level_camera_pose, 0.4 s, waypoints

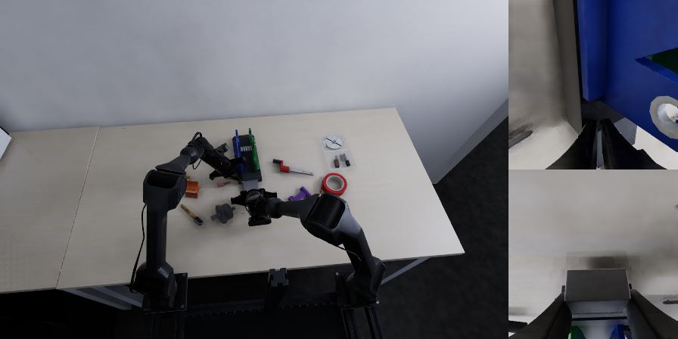R -15 970 509, -9 78 62, -99 0 -14, 40. L -69 964 583, 58 81 -5, 81 -58 11, 4. Camera 1005, -1 84 54, 100 1 0
R496743377491578562401500486040 L483741396558581495581442511004

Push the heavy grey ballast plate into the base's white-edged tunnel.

R495742384491578562401500486000 L483741396558581495581443511004
